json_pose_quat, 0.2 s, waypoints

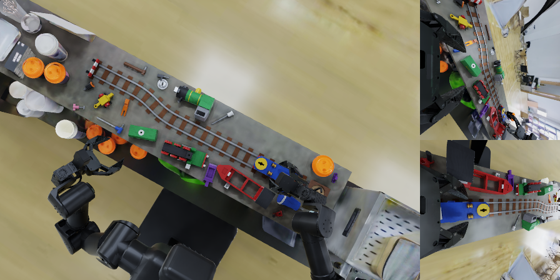R 504 -142 74, 10 50 -86, 99 1 12, 71. L 264 442 148, 74 -31 -60, -37 -93 3, 95. Camera 389 102 1438, 6 4 -100, 52 -85 0
{"right": {"position": [0.504, -0.142, 0.074], "rotation": [0.141, -0.668, -0.695, -0.225], "gripper": 0.071}, "left": {"position": [0.264, 0.442, 0.148], "rotation": [0.096, 0.880, -0.163, 0.436], "gripper": 0.095}}

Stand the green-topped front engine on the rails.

{"right": {"position": [0.505, -0.141, 0.093], "rotation": [0.141, -0.668, -0.695, -0.226], "gripper": 0.070}}
